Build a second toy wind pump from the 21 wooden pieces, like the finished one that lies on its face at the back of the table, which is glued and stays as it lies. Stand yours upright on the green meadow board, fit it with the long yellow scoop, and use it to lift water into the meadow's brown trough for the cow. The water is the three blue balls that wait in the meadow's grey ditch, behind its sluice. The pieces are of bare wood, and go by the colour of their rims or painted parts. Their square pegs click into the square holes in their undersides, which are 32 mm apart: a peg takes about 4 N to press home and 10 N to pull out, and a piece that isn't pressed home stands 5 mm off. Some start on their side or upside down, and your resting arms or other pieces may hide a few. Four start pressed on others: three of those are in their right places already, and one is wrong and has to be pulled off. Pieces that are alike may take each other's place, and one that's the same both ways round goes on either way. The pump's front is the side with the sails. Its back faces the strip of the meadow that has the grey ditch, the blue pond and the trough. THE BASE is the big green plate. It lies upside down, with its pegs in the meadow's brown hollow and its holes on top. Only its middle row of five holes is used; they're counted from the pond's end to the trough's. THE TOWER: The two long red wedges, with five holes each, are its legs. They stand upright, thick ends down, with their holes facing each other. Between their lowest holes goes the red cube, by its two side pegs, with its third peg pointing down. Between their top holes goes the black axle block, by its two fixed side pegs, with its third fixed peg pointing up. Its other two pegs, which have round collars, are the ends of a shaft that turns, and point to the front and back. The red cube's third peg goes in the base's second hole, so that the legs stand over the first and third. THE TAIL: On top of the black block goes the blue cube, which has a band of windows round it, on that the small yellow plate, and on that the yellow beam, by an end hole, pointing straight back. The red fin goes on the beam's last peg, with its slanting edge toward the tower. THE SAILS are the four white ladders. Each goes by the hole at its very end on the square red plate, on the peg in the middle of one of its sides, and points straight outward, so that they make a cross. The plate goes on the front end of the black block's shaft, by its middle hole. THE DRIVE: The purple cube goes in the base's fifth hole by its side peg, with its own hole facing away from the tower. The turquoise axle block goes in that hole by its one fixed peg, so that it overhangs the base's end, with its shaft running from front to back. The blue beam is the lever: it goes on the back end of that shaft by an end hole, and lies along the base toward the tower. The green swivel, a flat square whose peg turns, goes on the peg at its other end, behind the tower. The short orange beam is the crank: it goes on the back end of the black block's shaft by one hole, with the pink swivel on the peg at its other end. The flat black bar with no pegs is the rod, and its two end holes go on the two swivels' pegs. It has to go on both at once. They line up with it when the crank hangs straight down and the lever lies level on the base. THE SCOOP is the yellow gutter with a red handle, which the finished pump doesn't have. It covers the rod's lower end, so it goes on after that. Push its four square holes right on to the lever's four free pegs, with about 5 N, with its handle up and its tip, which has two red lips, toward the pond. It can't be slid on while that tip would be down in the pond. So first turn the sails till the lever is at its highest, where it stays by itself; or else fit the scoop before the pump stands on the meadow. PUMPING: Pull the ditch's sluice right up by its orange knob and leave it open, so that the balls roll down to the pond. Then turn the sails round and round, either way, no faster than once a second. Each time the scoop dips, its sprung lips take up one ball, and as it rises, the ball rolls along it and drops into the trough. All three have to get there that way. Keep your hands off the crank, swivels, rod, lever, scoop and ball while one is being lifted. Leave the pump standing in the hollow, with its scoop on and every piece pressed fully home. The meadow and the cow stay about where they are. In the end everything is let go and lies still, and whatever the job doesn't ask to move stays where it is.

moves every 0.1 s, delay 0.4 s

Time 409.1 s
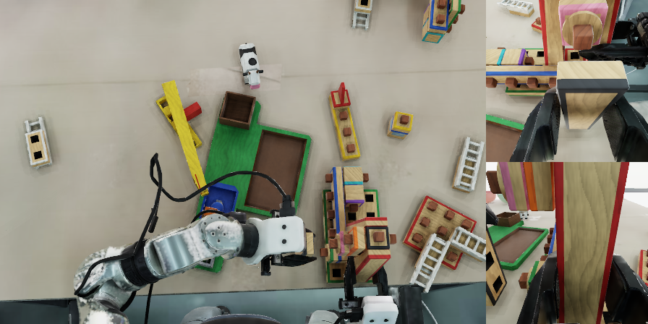C572 R547710279499499600600502501031e581685218 L532706281587550497497499400031e454695268

L502497499
L502497498
L502497499
L502496498
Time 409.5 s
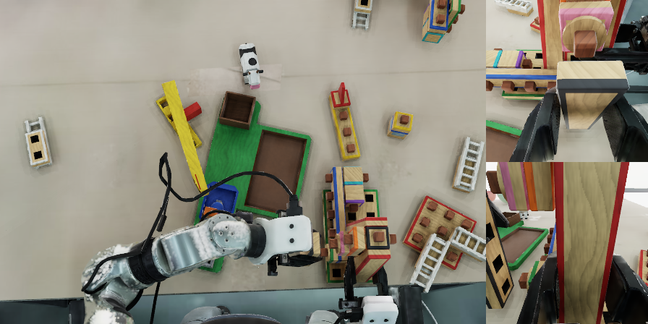C572 R547710279499499600600502501031e581685218 L533707281586550497498497400031e456695268

L502497498
L501498499
hold
hold
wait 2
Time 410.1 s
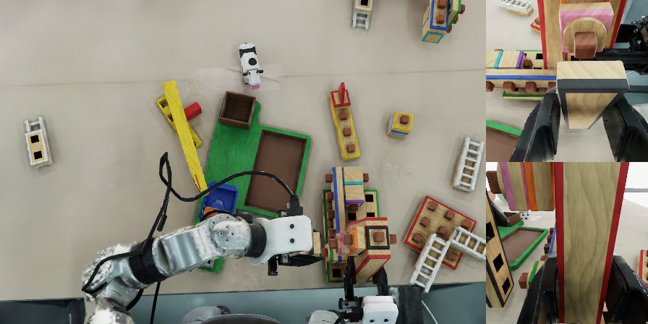C572 R547710279499499600600502501031e581685218 L534707281586550497497498400031e457695269

L503498500501500503490
L505497501503501507490
L504499502502500507490
L501503502500499505490
L500505502499498503490
L500503501
L500502501
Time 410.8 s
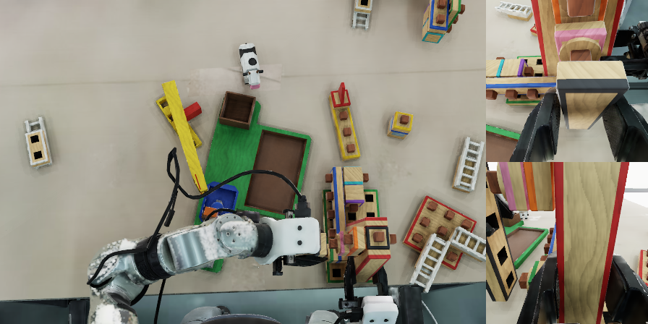C572 R547710279499499600600502501031e581685218 L536704281585553497495502400031e459693271

L499502501
L499502501
L499502501
hold
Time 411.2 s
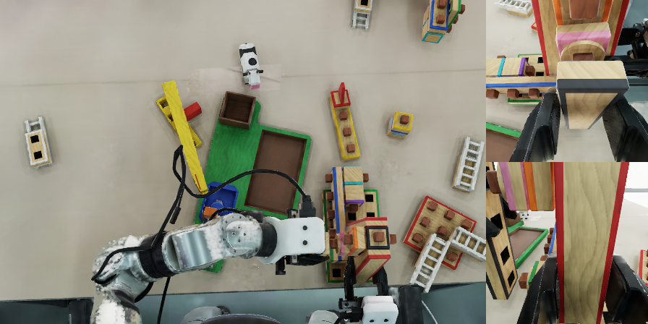C572 R547710279499499600600502501031e581685218 L536705281583555498496502400031e461692272

hold
hold
hold
R500501499 L501500500
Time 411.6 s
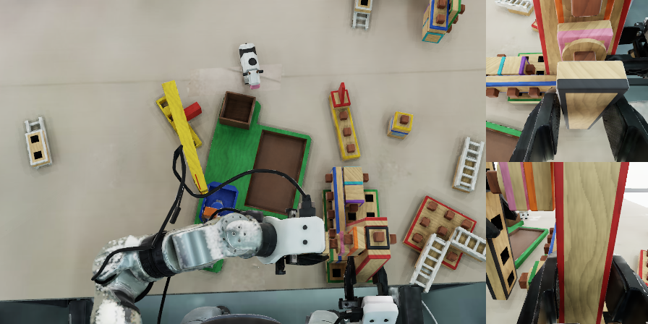C572 R547710279499499600600502501031e581685218 L536705282583556498497502400031e461692272

R500503499499501499490 L502500500
R500503499 L503500500
R500503499 L504500500
R500503499 L504500501
R500503499 L504500501
R500503499 L504500501
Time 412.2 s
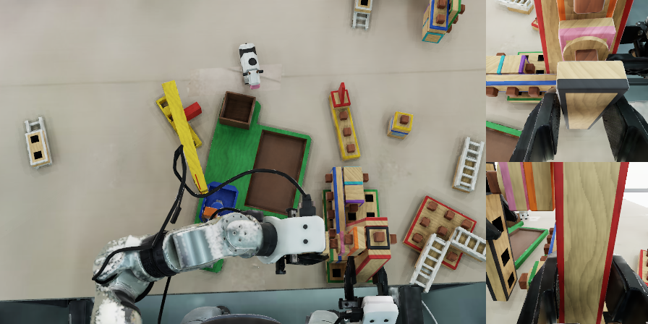C572 R548710279499499600600502501031e581685218 L536706282583556498497501400032e461692272

R500502499 L504500500
R499502499 L503500500500500501490
R499502499499499499490
R499502499
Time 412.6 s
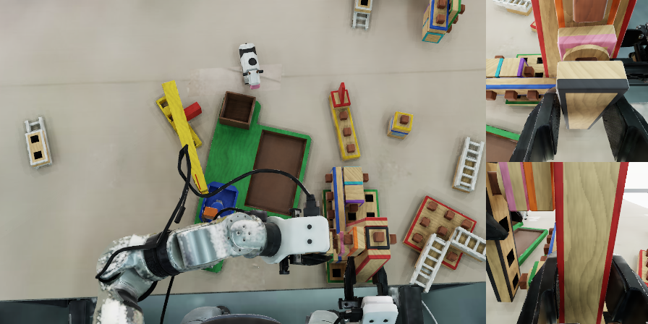C572 R547710279500498600600502500031e581685218 L537706281583556498497501400032e462692272

R499502499
R499502499
R499502499
hold
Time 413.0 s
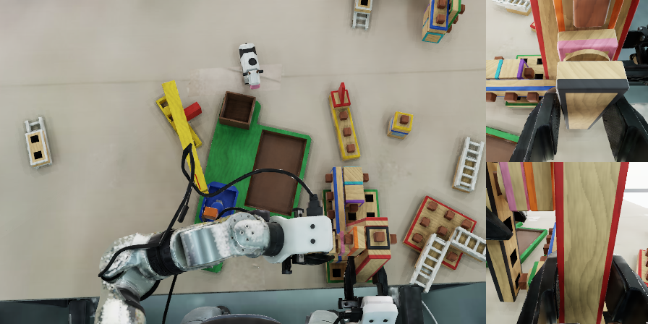C572 R548710279500499600600502500031e581685218 L538706282582557498497501400032e463692272

hold
R499502499
R499503499499499499490 L501499499499500499490
R499503499 L502499499499500496490
R499503499 L503499499500500494490
R499502499 L504498500500501493490
R498502499 L504497499501501493490
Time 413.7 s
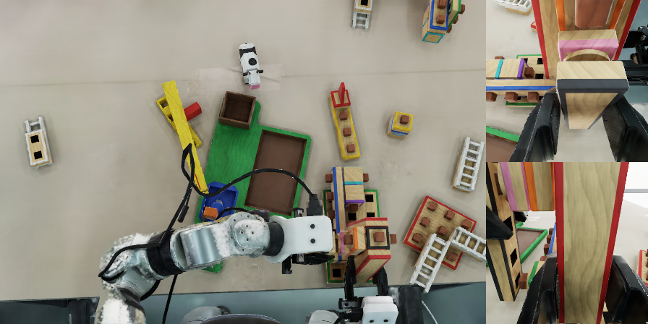C572 R548710279500498600600502500031e581685218 L538706282582557498497501400032e463692272

R498502499 L504497498501501494490
R497502499 L503497498501501494490
R497502499 L502498498501501496490
R498502499 L502498498501501497490
